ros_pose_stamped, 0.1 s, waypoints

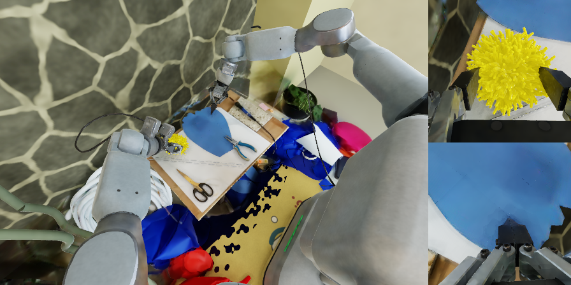R 598 -228 12, 0 54 -84, 91 36 23, 0. L 603 11 44, 9 -56 -83, -99 -17 1, 64. Camera 228 259 763, 30 -41 -86, -81 -59 0
right_pose: {position: {x: 0.5978, y: -0.2283, z: 0.0122}, orientation: {x: -0.515, y: -0.810, z: -0.236, w: 0.148}}
right_gripper: {position: 0.0000}
left_pose: {position: {x: 0.6028, y: 0.0114, z: 0.0436}, orientation: {x: 0.732, y: -0.614, z: 0.224, w: 0.192}}
left_gripper: {position: 0.0643}

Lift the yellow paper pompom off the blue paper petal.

right_pose: {position: {x: 0.5972, y: -0.2295, z: 0.0127}, orientation: {x: -0.517, y: -0.809, z: -0.236, w: 0.148}}
left_pose: {position: {x: 0.6033, y: 0.0142, z: 0.0256}, orientation: {x: 0.732, y: -0.614, z: 0.225, w: 0.190}}
left_gripper: {position: 0.0632}
